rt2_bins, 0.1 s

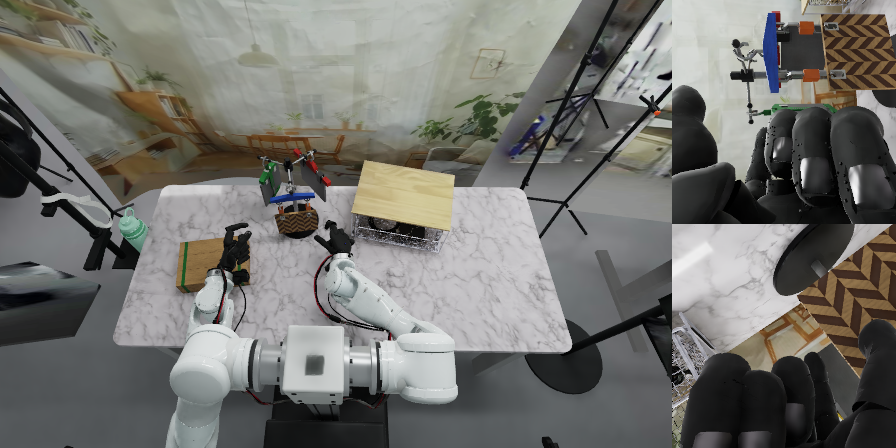R 516 20 145, 53 81 -25, -82 56 8, 41, tips -6 -119 195, 14 -159 195, 11 -119 113, 15 -111 103, 21 -115 96. L 422 235 311, 59 -75 31, 76 38 -53, 58, tips -47 121 204, -37 185 204, -11 118 119, -7 115 105, 2 117 92. Camera -141 -50 1289, 52 2 -85, 2 -100 -1

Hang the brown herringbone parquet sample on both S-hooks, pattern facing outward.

1 128 128 128 128 128 128 132 128 128 128 128 128 128 128 128 128 128 128 128 128 128 128 128 128 128 128 128 128 88 128 128 128 128 128 128 128 128 128 128 128 128 128 128 128
